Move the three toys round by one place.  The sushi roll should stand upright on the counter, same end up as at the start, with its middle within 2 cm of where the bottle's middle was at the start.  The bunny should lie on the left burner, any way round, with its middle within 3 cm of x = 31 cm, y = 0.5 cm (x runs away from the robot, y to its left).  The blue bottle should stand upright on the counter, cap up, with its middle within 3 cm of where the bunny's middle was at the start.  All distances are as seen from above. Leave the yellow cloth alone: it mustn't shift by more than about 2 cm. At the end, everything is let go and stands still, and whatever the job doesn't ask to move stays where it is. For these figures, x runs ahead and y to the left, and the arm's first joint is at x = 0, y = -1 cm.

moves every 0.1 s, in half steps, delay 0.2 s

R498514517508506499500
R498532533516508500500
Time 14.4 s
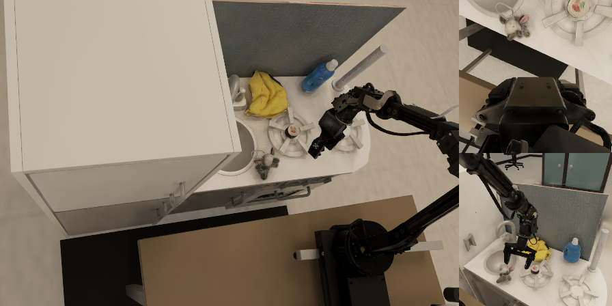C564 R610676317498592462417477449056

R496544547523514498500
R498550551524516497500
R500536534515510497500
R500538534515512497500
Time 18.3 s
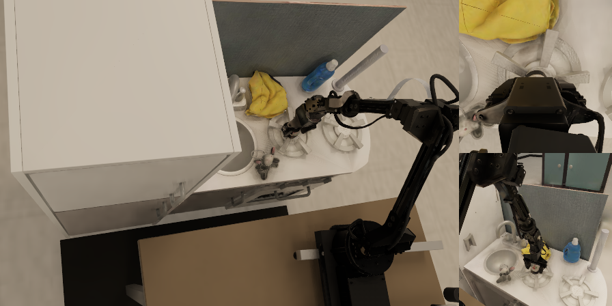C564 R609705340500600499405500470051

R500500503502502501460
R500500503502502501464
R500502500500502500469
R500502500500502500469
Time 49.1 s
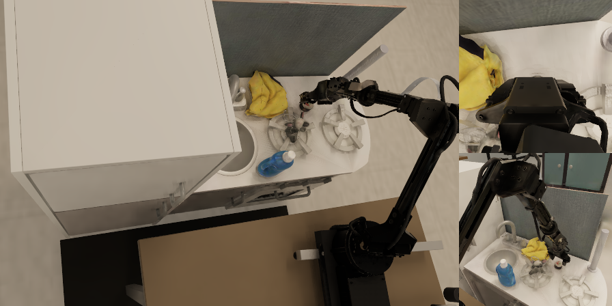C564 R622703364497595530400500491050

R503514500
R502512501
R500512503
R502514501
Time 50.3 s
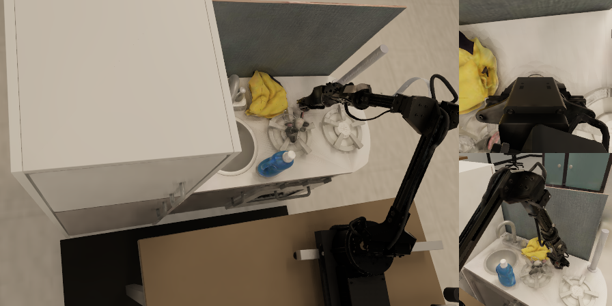C564 R623709363496596529401499490031

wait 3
R500482503
R502466504
R507464519501496498490
R512466532500496500490
R518484547500494500490
R521496552500492500490
R519506540497494500490
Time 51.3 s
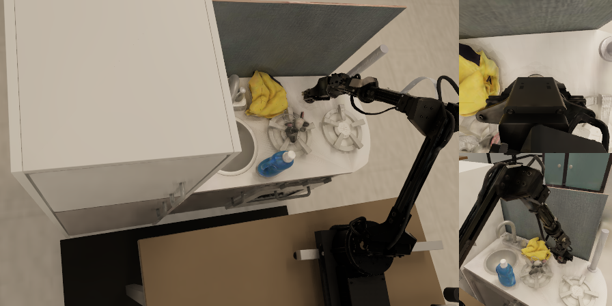C564 R624704367496595530401500487031

R515516526497494500490
R510518522498492499490
R508518515497494500490
R505514512
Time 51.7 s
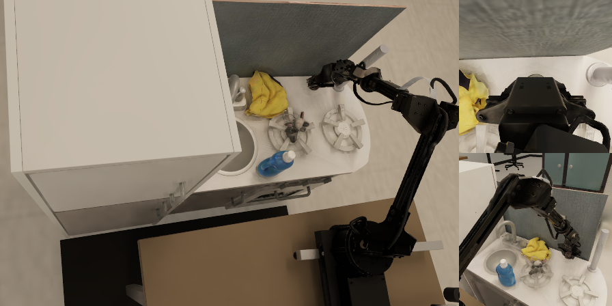C564 R627703378495595532401500484031

R506508505
R500510500
R500514500
R500516500
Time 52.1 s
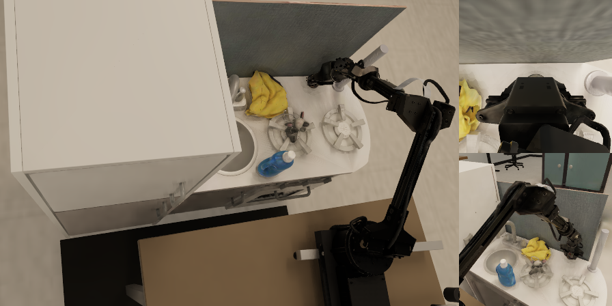C564 R628705380494595531402500482031

R501516498
R500514500
R501508498
hold
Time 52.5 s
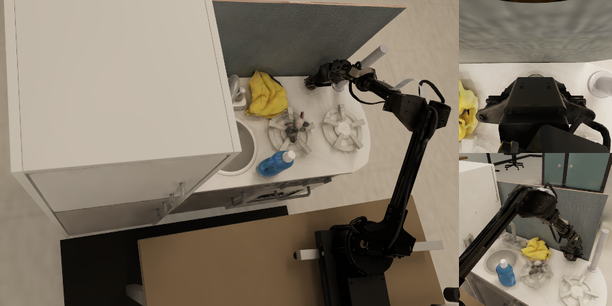C564 R628708380494595530402500482031

hold
hold
R501502498500496500520
R500500500500498500520
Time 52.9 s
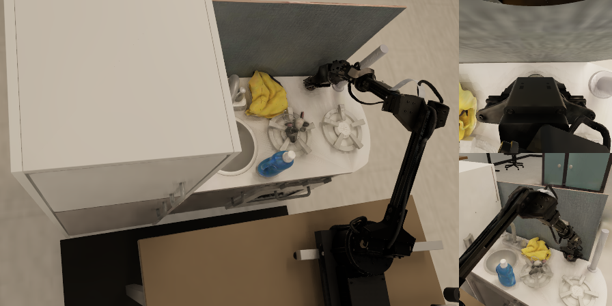C564 R628709380494595530402500482031

R500502500499500502516
hold
hold
hold
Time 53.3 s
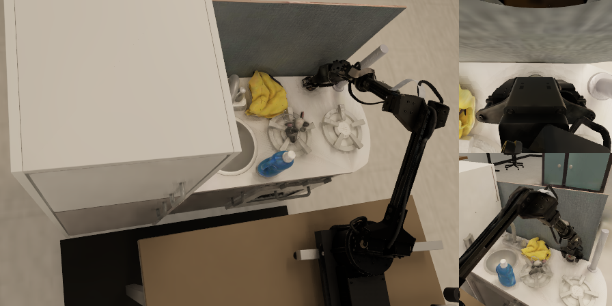C564 R628709381494595530402500480049

hold
R500468497
R501438496
R499414489
R500408482
R500444484
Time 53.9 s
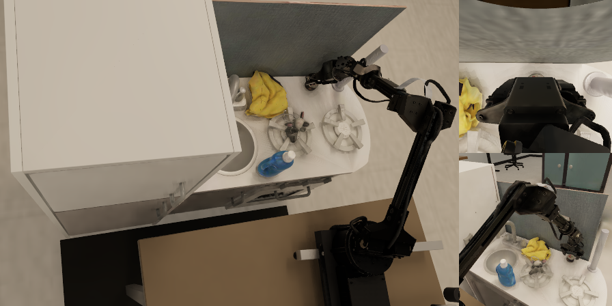C564 R628702380493595530402499480049

R501480496
R500502494
R501504493
R501504493
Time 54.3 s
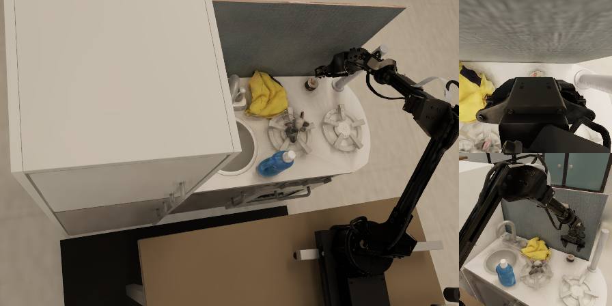C564 R628692379493594532402500479049

R500504494
hold
hold
hold
hold
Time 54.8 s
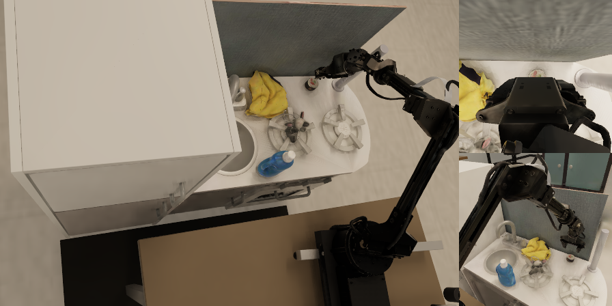C564 R628692378493595531402500479049

hold
hold
hold
hold
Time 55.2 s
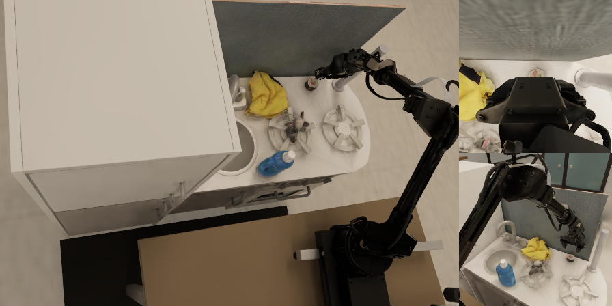C564 R628692378493595531402500479049

hold
hold
hold
hold
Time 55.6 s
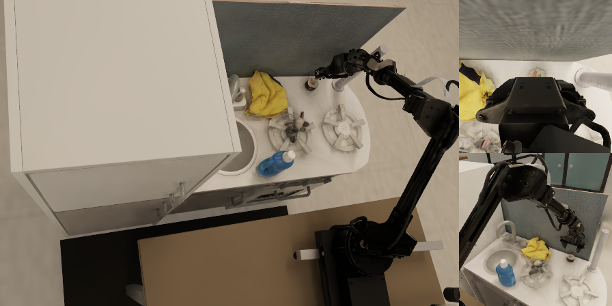C564 R628692378493595531402500479049

hold
hold
hold
hold
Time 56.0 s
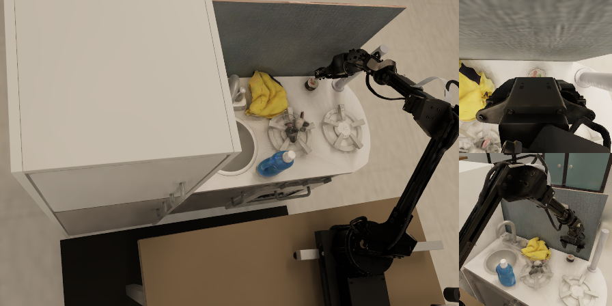C564 R628692378493595531402500479049

done
